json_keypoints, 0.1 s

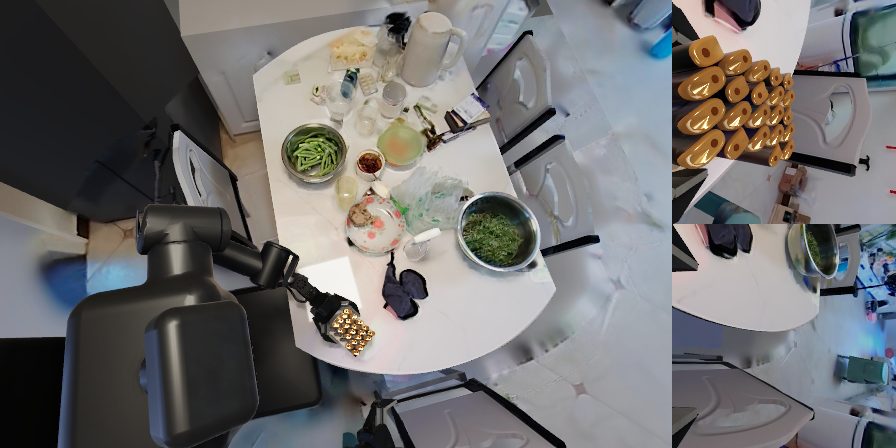R 358 -221 219, 80 15 -58, 17 -99 -2, 107. L 275 3 50, 56 -72 -41, -79 -61 0, 91. Camera 239 8 1068, 6 30 -95, 98 -19 0
{"right": {"points": [262.1, -238.9, 289.1, 347.5, -159.0, 220.3, 368.8, -283.8, 218.3]}, "left": {"points": [208.4, 89.7, 99.3, 231.2, -31.0, 50.2, 319.4, 37.1, 50.2]}}

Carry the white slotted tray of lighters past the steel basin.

{"left": {"points": [206.3, 94.7, 101.6, 238.0, -20.2, 52.8, 311.2, 38.1, 52.8]}}
